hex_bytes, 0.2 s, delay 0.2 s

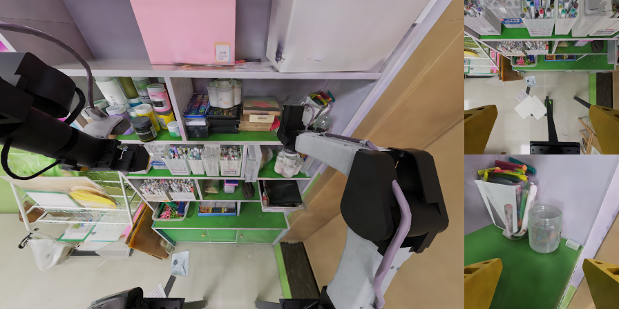R 340 287 494, 82 16 56, 57 -3 -82, 84. L -279 246 231, -1 89 46, 100 0 1, 94. Camera 610, 1 67 74, 100 -1 0

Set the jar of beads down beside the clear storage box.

7F67FA8058008008001E0800800800800800800000
